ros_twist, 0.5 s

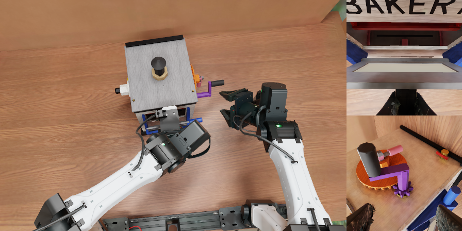R 344 -187 211, 60 51 -62, -69 -6 -72, 54. L 272 -9 185, 57 3 -82, 8 -100 1, 17. Camera 54 -9 947, 34 -2 -94, -9 -100 -1

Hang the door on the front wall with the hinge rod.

right_twist: {linear: {x: 0.067, y: -0.009, z: 0.014}, angular: {x: -0.01, y: 0.18, z: -0.06}}
right_gripper: {position: 0.054}
left_twist: {linear: {x: 0.021, y: 0.002, z: 0.006}, angular: {x: 0.00, y: 0.04, z: 0.00}}
left_gripper: {position: 0.013}
